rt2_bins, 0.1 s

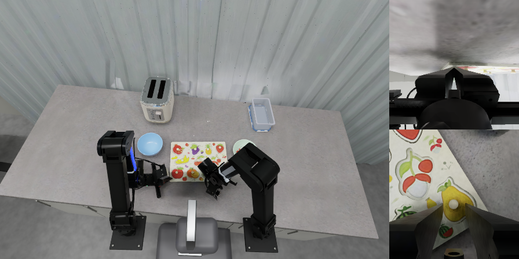R 259 -128 26, 42 -24 -87, -49 -87 0, 29. L 226 123 16, 23 -80 -55, 96 27 1, 0. Camera -104 19 1037, 52 -1 -86, 2 -100 2

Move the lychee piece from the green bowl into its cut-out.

0 129 125 134 130 130 127 171 128 128 128 128 128 129 255
